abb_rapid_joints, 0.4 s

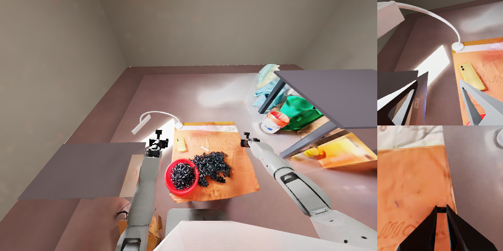R joints -28 -30 31 38 -45 -32 3, 680 -455 29, 48 -1 -88, -10 -99 -5, 18. L joints -5 8 0 -98 -1 39 -1, 607 289 224, 81 9 -58, 1 -99 -15, 89. Torso joints -345. Base. Camera 160 60 938, 64 1 -77, 0 -100 0
T_ROB_R: MoveAbsJ [-27.9,-29.6,31.2,38.2,-45.2,-31.6,3.0], vmax, fine, tool0;
T_ROB_R: g_MoveTo 18.4;
T_ROB_L: MoveAbsJ [-4.9,7.8,0.4,-97.9,-0.6,39.2,-0.8], vmax, fine, tool0;
T_ROB_L: g_MoveTo 89.3;
Set_torso [-345.0];
Set_base [0.0,0.0,0.0];

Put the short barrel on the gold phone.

T_ROB_R: MoveAbsJ [-24.3,-33.3,28.4,48.1,-47.3,-36.2,-0.8], vmax, fine, tool0;
T_ROB_R: g_MoveTo 0.0;
